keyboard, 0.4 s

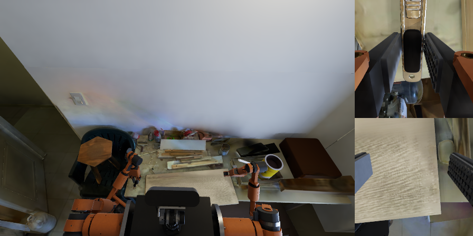R 398 1137 441, 0 97 25, 100 1 -2, 72. L -310 1257 437, -4 98 -18, 98 0 -20, 23. Camera 1319, 1 75 66, 100 -1 0

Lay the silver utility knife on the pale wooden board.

L> d60 r1 w4 e4 l1 x23
